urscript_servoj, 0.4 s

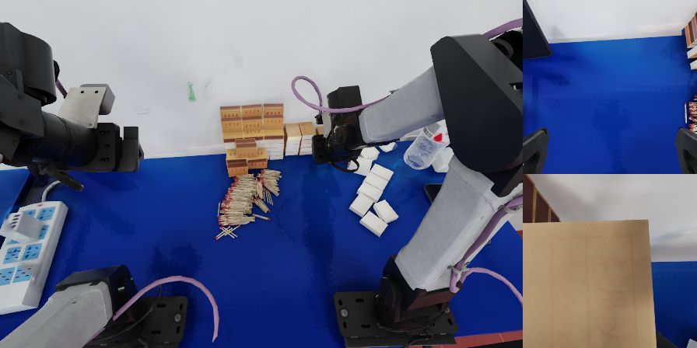R joints 9 101 44 1 3 4, 383 -177 24, 55 3 -84, 8 -100 1, 35. L joints 9 49 51 -59 4 7, 221 250 206, 55 1 -83, 1 -100 0, 88. Camera -86 7 546, 61 -2 -79, -3 -100 1
servoj([0.1563, 1.7664, 0.7638, 0.0112, 0.0502, 0.0640]) # right
rq_move(156) # right
servoj([0.1504, 0.8527, 0.8892, -1.0271, 0.0778, 0.1184]) # left
rq_move(6) # left

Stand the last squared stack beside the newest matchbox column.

servoj([0.1591, 1.7847, 0.7521, 0.0414, 0.0528, 0.0629]) # right
rq_move(167) # right
